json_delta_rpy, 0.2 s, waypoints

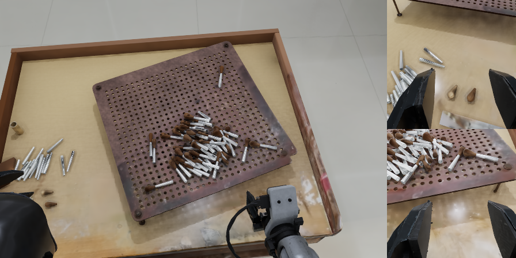R 206 -364 111, 88 18 -44, 19 -98 -3, 53. L 228 146 95, 53 -74 -41, -80 -60 4, 53. Camera -49 -223 788, 52 1 -86, 1 -100 0

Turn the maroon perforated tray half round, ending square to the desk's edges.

{"right": {"position": {"x": 10.4, "y": -14.4, "z": -11.9}, "rotation": {"roll": -0.4, "pitch": -1.6, "yaw": -2.0}, "grip": 0.61}, "left": {"position": {"x": -9.2, "y": -37.7, "z": -6.2}, "rotation": {"roll": -0.3, "pitch": -1.4, "yaw": -7.4}, "grip": 0.59}}
